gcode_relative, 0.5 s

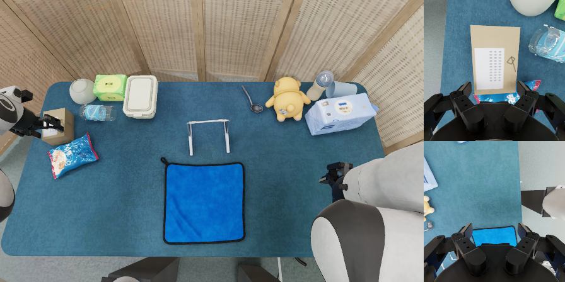R 337 -251 307, 1 1 -100, -100 2 -1, 85. L 506 635 73, 4 -11 -99, 33 -94 12, 85. Camera 247 0 849, 36 5 -93, 12 -99 0

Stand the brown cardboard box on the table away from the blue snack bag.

T2 G91 G1 X1.4 Y-4.4 Z-4.2
